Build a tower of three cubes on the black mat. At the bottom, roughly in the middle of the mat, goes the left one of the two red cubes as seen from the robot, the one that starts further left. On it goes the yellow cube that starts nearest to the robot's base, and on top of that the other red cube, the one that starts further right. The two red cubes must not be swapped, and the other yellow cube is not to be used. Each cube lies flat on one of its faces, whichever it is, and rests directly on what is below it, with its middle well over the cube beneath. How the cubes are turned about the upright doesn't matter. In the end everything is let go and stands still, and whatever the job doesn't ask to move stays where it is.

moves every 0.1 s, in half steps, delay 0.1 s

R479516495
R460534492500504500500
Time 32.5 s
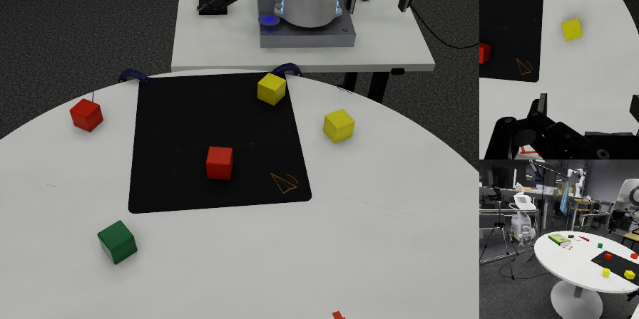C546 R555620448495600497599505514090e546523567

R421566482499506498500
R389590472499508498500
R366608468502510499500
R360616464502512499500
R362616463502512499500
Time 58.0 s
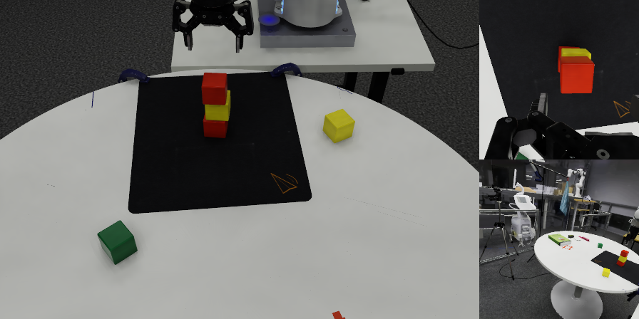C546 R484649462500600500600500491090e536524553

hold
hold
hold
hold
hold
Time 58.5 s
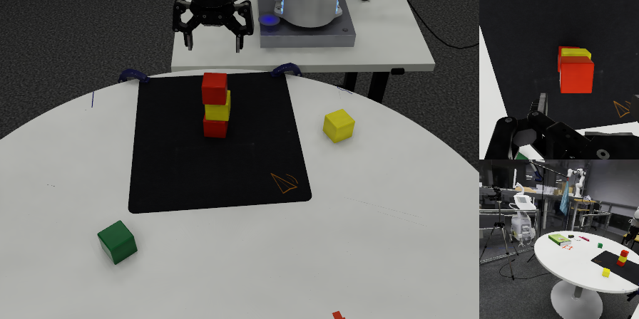C546 R484649462500600500600500491090e536524553

hold
hold
hold
hold
hold
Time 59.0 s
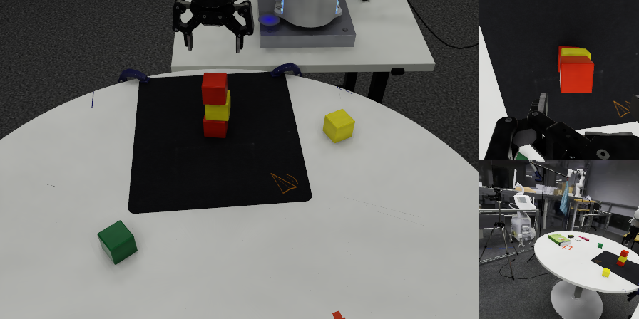C546 R484649462500600500600500491090e536524553

done
